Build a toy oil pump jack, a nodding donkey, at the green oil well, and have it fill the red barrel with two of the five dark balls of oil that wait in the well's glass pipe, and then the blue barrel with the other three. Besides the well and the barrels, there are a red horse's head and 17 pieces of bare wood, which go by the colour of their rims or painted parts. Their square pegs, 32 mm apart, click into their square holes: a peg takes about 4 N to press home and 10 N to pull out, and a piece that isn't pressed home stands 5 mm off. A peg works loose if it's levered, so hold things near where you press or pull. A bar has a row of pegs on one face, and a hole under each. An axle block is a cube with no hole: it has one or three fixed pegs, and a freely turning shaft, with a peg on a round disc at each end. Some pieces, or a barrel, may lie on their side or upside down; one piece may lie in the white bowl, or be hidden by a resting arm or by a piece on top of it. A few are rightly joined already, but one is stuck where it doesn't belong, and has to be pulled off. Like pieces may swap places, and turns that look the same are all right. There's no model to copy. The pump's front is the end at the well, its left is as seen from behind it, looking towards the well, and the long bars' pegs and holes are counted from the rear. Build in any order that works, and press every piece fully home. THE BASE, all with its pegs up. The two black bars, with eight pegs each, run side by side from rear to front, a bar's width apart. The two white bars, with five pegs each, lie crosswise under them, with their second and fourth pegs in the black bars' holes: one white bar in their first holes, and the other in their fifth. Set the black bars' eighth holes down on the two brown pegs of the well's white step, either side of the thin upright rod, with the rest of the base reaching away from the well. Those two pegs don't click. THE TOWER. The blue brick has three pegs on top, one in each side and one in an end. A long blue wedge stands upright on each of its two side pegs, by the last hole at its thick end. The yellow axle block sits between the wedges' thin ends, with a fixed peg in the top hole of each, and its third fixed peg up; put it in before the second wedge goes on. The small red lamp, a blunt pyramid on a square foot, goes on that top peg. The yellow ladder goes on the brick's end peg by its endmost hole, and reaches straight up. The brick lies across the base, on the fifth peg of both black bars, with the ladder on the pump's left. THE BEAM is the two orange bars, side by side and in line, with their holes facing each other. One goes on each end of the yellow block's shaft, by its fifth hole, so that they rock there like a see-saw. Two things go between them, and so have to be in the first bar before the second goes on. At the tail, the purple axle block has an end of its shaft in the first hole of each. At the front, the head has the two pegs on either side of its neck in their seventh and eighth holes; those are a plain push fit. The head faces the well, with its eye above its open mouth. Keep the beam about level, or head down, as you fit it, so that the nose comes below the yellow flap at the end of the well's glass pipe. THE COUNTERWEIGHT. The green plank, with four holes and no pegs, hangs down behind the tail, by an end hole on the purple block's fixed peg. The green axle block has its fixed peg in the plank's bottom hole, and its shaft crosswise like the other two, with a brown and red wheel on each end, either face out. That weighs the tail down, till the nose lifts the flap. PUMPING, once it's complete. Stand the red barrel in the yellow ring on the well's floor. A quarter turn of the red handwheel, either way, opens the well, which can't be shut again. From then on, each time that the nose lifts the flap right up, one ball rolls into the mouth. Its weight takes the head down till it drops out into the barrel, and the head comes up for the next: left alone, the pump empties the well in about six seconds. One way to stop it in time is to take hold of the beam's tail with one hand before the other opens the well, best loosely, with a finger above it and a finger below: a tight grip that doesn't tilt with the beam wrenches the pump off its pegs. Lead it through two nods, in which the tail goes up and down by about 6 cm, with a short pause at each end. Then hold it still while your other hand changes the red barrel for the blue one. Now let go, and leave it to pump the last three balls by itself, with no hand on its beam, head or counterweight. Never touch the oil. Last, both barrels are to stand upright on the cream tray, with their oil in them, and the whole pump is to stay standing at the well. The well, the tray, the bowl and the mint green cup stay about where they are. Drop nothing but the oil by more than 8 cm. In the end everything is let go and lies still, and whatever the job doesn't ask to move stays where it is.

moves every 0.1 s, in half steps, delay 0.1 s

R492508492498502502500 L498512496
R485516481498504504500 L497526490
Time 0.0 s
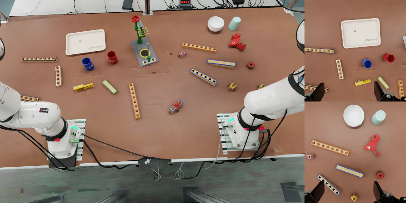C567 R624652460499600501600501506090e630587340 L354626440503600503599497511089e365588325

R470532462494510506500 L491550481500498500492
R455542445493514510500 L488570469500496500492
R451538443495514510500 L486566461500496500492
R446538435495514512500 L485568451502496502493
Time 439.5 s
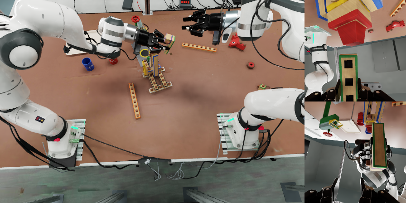C567 R535651416406526522482516403043e625589295 L522678403595528486518489598031e391597339

R561540526529498482506 L490570435506504540490
R562546532529498480500 L490570433506504540490
R564550538531498478500 L490572433508502543490
R556550537529498480500 L490568439506502540490
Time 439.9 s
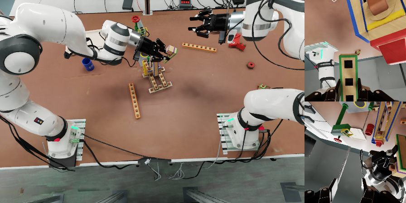C567 R544656421409530527483532407049e624589295 L522689393588545486521489597031e393596335

R558554543529498478508 L492568437508502541490
R559562548530498474508 L490568435508502543490
R553560547525498475508 L489564443508502539490
R555562551526496473500 L491564441508502539490
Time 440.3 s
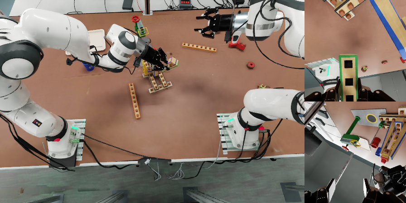C567 R553661426412534533487549414057e623589297 L522699384578561487524490597031e396596332

R557562553528496474500 L494568440508502541490
R553556553525496475500 L495564446508502537490
R557556555526494473507 L497568446508500537490
R561558556526492471507 L499576448510500539490
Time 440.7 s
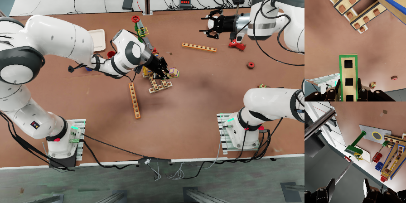C567 R562668432416540538494562422057e622588302 L521707374566575488527492596031e398596329

R557554551524492473507 L499574454508500537490
R564554544524492473505 L505578454508502537490
R570556536524492471500 L507582452510502537490
R570554528522492471500 L506580458510502535490
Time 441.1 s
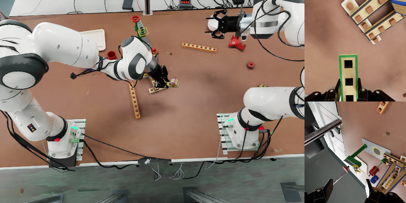C567 R572674438421545542504572431066e622586307 L520716365551586490529494596031e402597326

R577552521522490471500 L509580456510500535490
R582552511522490471500 L511580457510502535490
R586554505520490471500 L513578457508502535490
R590558499520490471508 L515578455508502537490
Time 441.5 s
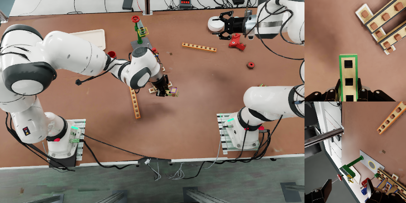C567 R583680441426550545516579440069e623586309 L520726357535593494530495595031e408599323

R590558497520488469508 L517580457508502537490
R590558497520488469508 L516580459510502537490
R590558497518486469500 L518580463510504535490
R590558497518486469500 L518578469510504535490
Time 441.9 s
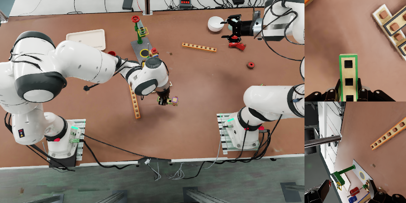C567 R597685440431554548530582451076e623586310 L520735347519598495532499595031e415603319

R590558497516484469500 L515576475510504533490
R590560495516484469500 L515570487510502527490
R590560495516482469500 L514566497511502521490
R588560495516482469500 L512562505511502517490
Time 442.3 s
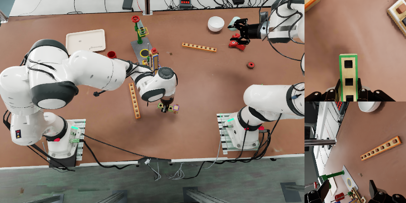C567 R611691439437559550545581461076e624586312 L520743340506600496533502594031e423608317

R589560489514482469500 L509554513511502513490
R589560483514482469500 L507548516509502511490
R585558481512482469500 L507544516510500509490
R582558471512480469500 L505536516510500507490
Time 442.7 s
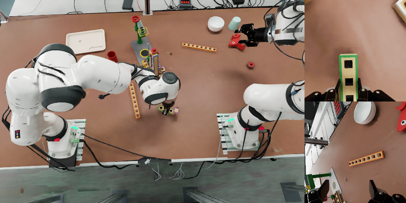C567 R624697438442564551559576472076e626585315 L521749339503600496533503594031e427612316

R580558463512478469500 L507532516510502507490
R577556456512478471500 L507530514510502505490
R577556450510478471500 L509526515510502505490
R579556449510476471500 L509522515510502505490
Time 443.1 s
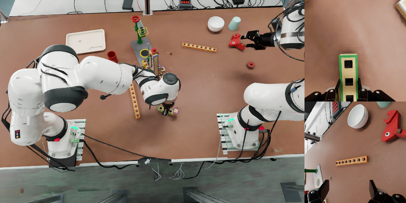C567 R636702433447568551572568484076e628585316 L520751339502600496533503594031e428613317

R577556448510476471500 L509520517510502505490
R577556448508476470500 L509520517510502505490
R577556446508476470500 L509520517510502505490
R575556448508474470500 L509520513508502504490
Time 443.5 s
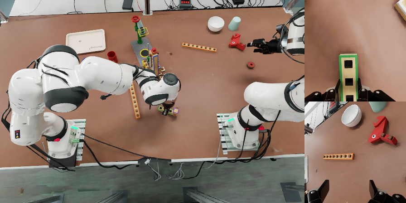C567 R648708426452572551582558496076e629585316 L521752340501600498533502594031e428614317

R575556446508472470500 L508514506
R577556444506472472500 L504508502
R575556444506472472500
R572556440504472472500 L496496502
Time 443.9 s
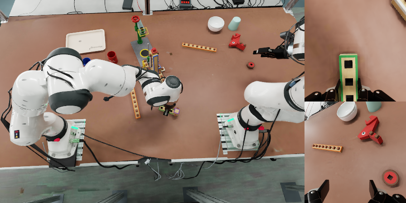C567 R659713418456575549589546509076e631585317 L522754341500600501534500594031e430616316

R568558434504470472500 L494498502
R560554435504470474500 L494498500
R554552427503468476500 L496496500
R551552421503468476500 L496496500
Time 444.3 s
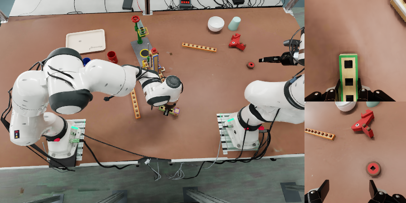C567 R669718410460579547592533523077e633585318 L522754341500600501534499594031e431616316

R545550422503470476500 L496496500
R541550418503468476500 L496498498
R539550414501466476500 L496498498
R537546416501466478500 L496498498
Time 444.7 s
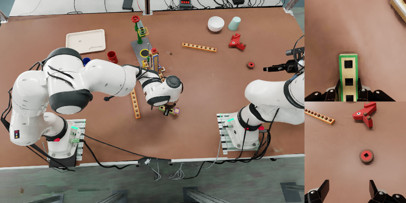C567 R676723399463581545590521537077e635585318 L522754341500600501534500594031e430616316

R539546414501466480500 L496498500
R541548414503466480500 L496498498
R539548416501466480500 L496498498
R528540440499476486500 L496498498
